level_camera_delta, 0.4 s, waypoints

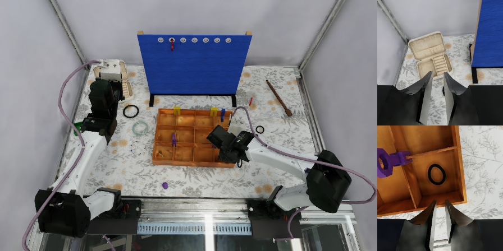R 155 900 373, 8 88 47, 97 3 -23, 14. L -268 675 570, -9 15 98, 98 18 6, 18. Camera 981, 0 87 50, 100 0 0

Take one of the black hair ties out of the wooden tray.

R509504498501502495499 L477530453480496493501
